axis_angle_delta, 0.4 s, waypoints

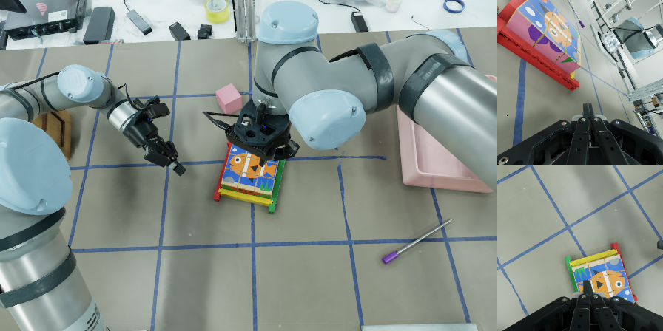R 453 -33 213, -17 11 -98, 51 86 1, 0. L 500 182 71, -64 -68 -36, -62 17 77, 1. Camera 177 -20 801, 41 3 -91, -2 -100 -4

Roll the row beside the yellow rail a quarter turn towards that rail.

right position: -2.4 -3.0 -9.5; rotation: 0.21 0.57 -0.79 53.1
left position: 0.0 0.0 0.0; gripper: 0.0
